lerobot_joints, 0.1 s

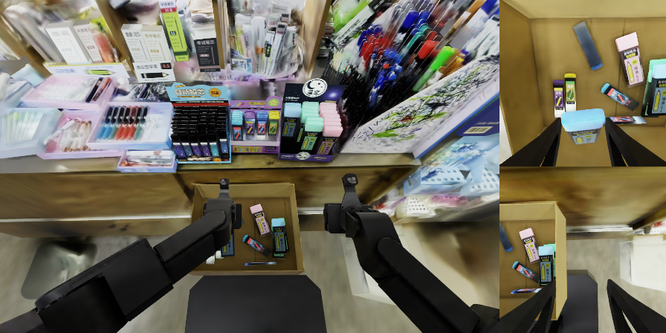R joints 8 26 32 -105 -23 -34 54, 413 -210 294, 46 1 -89, 0 -100 -1, 53. L joints 12 -14 -56 77 37 47 -56, 425 99 193, 16 1 -99, 0 -100 -1, 45. Torso joints 0. Base. Camera 218 25 882, 50 0 -86, 0 -100 0
{"right_j1.pos": 8.4, "right_j2.pos": 26.0, "right_j3.pos": 31.5, "right_j4.pos": -104.6, "right_j5.pos": -22.5, "right_j6.pos": -34.1, "right_j7.pos": 53.8, "right_grip.pos": 53, "left_j1.pos": 12.0, "left_j2.pos": -13.8, "left_j3.pos": -56.1, "left_j4.pos": 76.6, "left_j5.pos": 36.6, "left_j6.pos": 47.1, "left_j7.pos": -55.8, "left_grip.pos": 45, "t1.pos": 0.0, "forward.pos": 0.0, "left.pos": 0.0, "turn_left.pos": 0.0}

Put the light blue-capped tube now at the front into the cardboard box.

{"right_j1.pos": 8.4, "right_j2.pos": 26.0, "right_j3.pos": 31.5, "right_j4.pos": -104.6, "right_j5.pos": -22.5, "right_j6.pos": -34.1, "right_j7.pos": 53.8, "right_grip.pos": 53, "left_j1.pos": 12.0, "left_j2.pos": -13.4, "left_j3.pos": -55.6, "left_j4.pos": 75.6, "left_j5.pos": 38.1, "left_j6.pos": 45.6, "left_j7.pos": -54.0, "left_grip.pos": 41, "t1.pos": 0.0, "forward.pos": 0.0, "left.pos": 0.0, "turn_left.pos": 0.0}
